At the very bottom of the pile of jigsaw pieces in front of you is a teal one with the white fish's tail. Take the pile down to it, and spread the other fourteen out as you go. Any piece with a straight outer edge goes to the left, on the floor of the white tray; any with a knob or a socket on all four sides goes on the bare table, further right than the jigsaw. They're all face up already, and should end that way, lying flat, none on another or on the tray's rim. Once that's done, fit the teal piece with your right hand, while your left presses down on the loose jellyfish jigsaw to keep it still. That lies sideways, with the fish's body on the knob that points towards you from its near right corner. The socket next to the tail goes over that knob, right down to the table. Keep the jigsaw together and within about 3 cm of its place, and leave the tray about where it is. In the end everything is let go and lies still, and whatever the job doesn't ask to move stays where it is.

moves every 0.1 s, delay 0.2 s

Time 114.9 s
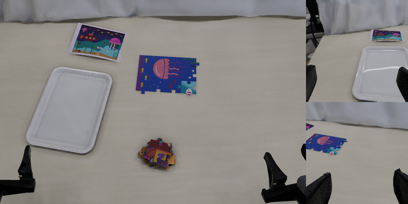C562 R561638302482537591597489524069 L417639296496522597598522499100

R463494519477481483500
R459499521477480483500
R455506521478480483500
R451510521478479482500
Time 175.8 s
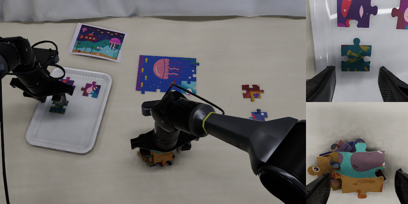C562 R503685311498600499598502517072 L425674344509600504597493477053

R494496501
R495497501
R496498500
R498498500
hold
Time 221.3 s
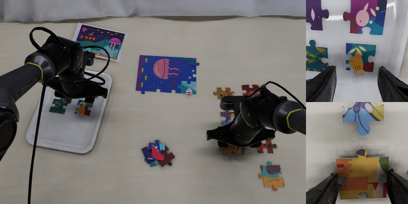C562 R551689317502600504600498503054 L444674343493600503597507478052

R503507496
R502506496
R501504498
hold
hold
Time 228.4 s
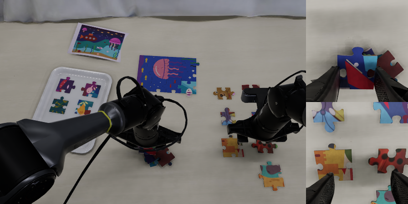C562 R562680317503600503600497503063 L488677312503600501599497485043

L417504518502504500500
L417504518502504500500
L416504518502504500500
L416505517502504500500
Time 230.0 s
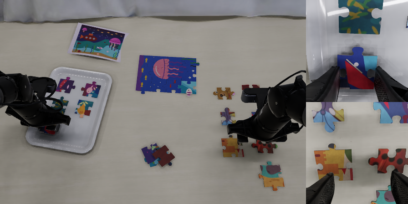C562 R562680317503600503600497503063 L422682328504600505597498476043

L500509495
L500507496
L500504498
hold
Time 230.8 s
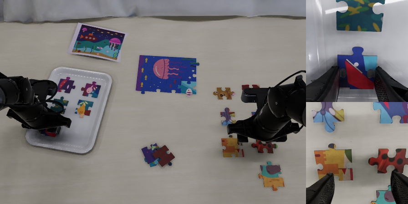C562 R562680317503600503600497503063 L422684327504600504597497477043

R454500496501485504500 L499494499
R434500493501479505500 L498487499
R422500489500475506492 L499478498
R419502487499474506492 L500469499
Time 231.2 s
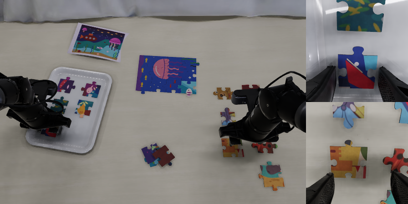C562 R553679316500600504599500513063 L422684327504600504597497477052

R420504486498474506500 L500470501
R420505486497474505500 L499474503
R428507487497476504500 L499483503
R436508487497478504500 L499488503
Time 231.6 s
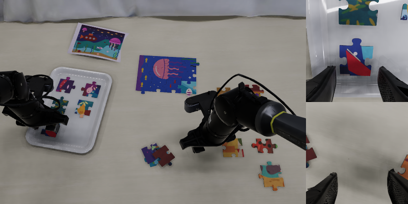C562 R526679314491600504591507541056 L422677326505600503597496477052

R454513490497484503500 L499491503
R468518493498489502500 L499491503
R484519495499494500500 L499491503
R493518496 L499493503
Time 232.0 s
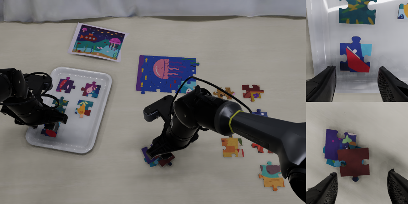C562 R505681312485599499579512560056 L422676326505600503597496477052

R496513498 L499496502
R498511498
R499509497
R499508496
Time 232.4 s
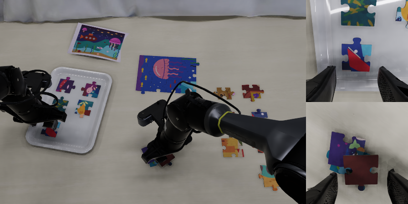C562 R503685312486599498577512563056 L422674327505600504597497476052

R500507495
R500507495
R500507495
R500507495
R500506496
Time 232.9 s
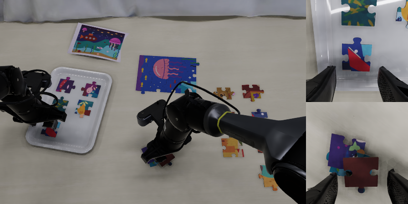C562 R502685312485599499577512563056 L422674327504600504597497477052

R500504498
R500502499
hold
hold
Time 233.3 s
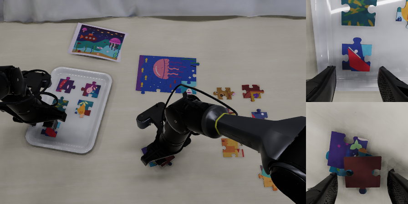C562 R502687311486599498577512563056 L422674327504600504597497477052

hold
R500502500499500499500
R499504500498500497500
R499505499498500497500
R498505500498500497500
R498504501
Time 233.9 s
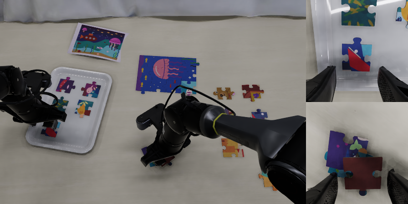C562 R502688311487599497576512563056 L422674327504600504597497477052

R499503502
R500501502
R500500502
hold
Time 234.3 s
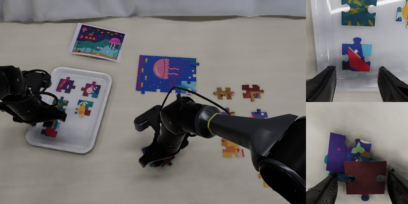C562 R502690310488599495577512563056 L422674327504600504597497477052

hold
hold
hold
hold
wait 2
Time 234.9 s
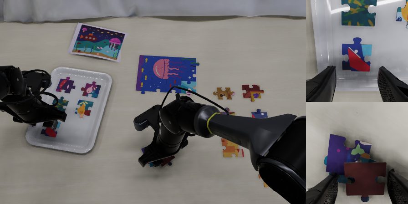C562 R501690311489599495577512563056 L422674327504600504597497477052

R500501500500500499482
R500502500500500499482
R500501499500500499491
R500501499500500500494
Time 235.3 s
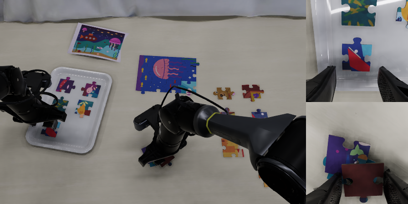C562 R502690311489599496577511563045 L422674327504600504597497477052

R501492500500500500494
R502483500500500500494
R501485500500500500504
R500487502
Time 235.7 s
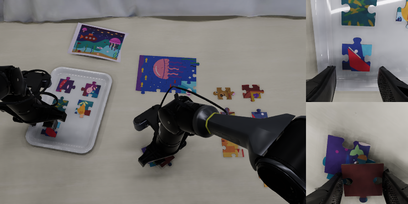C562 R502690310491599495577510563044 L422674327504600504597497477052

R499491503
R499492502
R498493502
R498493502
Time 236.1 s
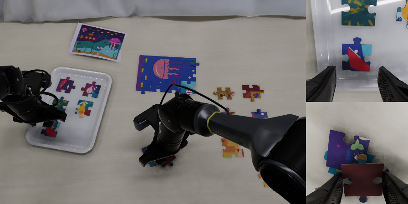C562 R502688310491599494577510563044 L422674327504600504597497477052

R499494502
R499496502
R500498501
hold
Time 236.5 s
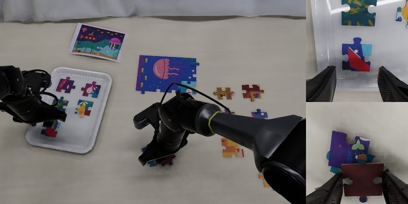C562 R502687310490599495577510563044 L422674327504600504597497477052

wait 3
R511497497500504500500
R521494495501509499500
R548495488500520497500
R571499482500528495500
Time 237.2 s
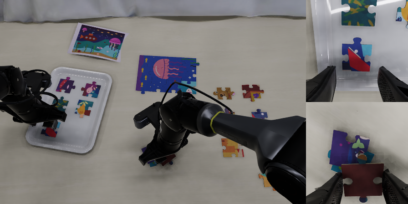C562 R503685310490599496578510562044 L422674327504600504597497477052

R584503479500534495500
R587505478500535494500
R579506481500533495500
R570507483499529496500
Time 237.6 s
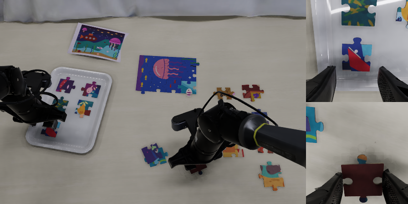C562 R527684303495600497593506536044 L422674327504600504597497477052

R550510488499521497500
R534513491500514498500
R517516496500507499500
R507517499500503500500
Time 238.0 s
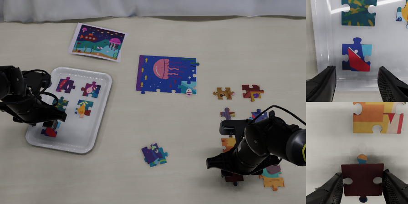C562 R549685297499600497600501506044 L422674327504600504597497477052

R503515499
R502513498
R502509496
R502507496
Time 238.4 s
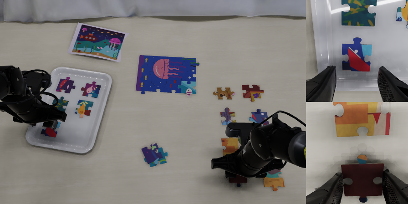C562 R551689297499600499600501502044 L422674327504600504597497477052

R502506496
R502506496
R502506496
R501504497
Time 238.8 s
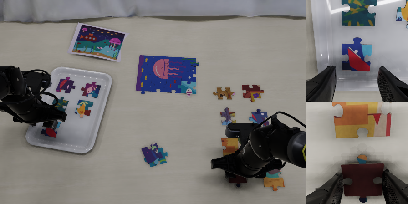C562 R551689297499600498600501502044 L422674327504600504597497477052

R501502498
hold
hold
hold
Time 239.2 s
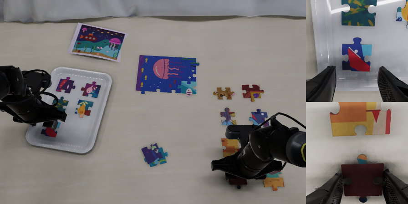C562 R552690296499600497600501502044 L422674327504600504597497477052

hold
R500500500500500500514 L511500498500498500500
R500500500500500500509 L522500496501496500500
R501493499 L547500490500490500500
R501487499 L566502482499485499500
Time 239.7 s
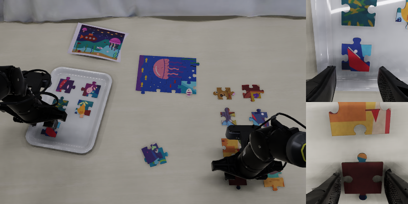C562 R552690296499600497600501502052 L423674327504600505598497478052

R510477497 L577503477498481499500
R518470495 L579503474497479500500
R523472495500499499500 L579503475497479500500
R526477494 L580502477497479500500
